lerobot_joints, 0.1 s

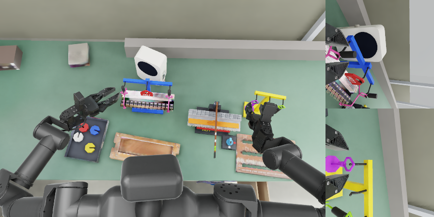R joints -39 -101 75 -124 -96 -11 -33, 464 -474 202, 82 -16 -55, -20 -98 0, 46. L joints -6 59 -22 -107 50 4 -24, 513 184 223, 64 -74 -20, -76 -66 2, 31. Camera 0 -30 1278, 38 -1 -92, 1 -100 1
{"right_j1.pos": -39.2, "right_j2.pos": -100.9, "right_j3.pos": 75.0, "right_j4.pos": -124.4, "right_j5.pos": -96.3, "right_j6.pos": -10.7, "right_j7.pos": -32.5, "right_grip.pos": 43, "left_j1.pos": -6.2, "left_j2.pos": 59.1, "left_j3.pos": -21.5, "left_j4.pos": -106.6, "left_j5.pos": 50.3, "left_j6.pos": 4.5, "left_j7.pos": -24.4, "left_grip.pos": 29}

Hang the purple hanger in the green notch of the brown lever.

{"right_j1.pos": -39.4, "right_j2.pos": -96.2, "right_j3.pos": 74.0, "right_j4.pos": -119.3, "right_j5.pos": -95.9, "right_j6.pos": -9.1, "right_j7.pos": -31.8, "right_grip.pos": 43, "left_j1.pos": -6.2, "left_j2.pos": 59.1, "left_j3.pos": -21.5, "left_j4.pos": -106.6, "left_j5.pos": 50.3, "left_j6.pos": 4.5, "left_j7.pos": -24.4, "left_grip.pos": 29}
